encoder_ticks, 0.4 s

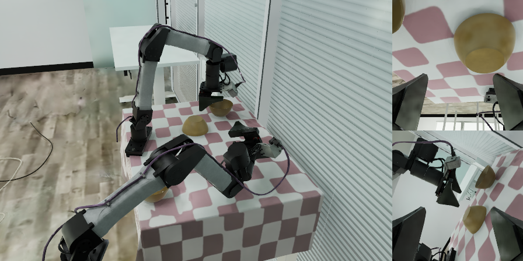R joints 40 158 106 73 -37 80, 412 201 138, 19 94 29, 43 18 -88, 86. L joints 28 101 81 -67 -6 29, 250 480 116, -1 11 -99, -3 -99 -11, 86. Camera 336 -804 725, -8 86 -50, 100 9 0
2499,3842,3255,2877,1632,2963,86,2365,3201,2966,1284,1985,2382,86

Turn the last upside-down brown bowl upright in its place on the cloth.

2499,3842,3254,2877,1632,2963,87,2367,3155,2888,1294,2030,2357,87
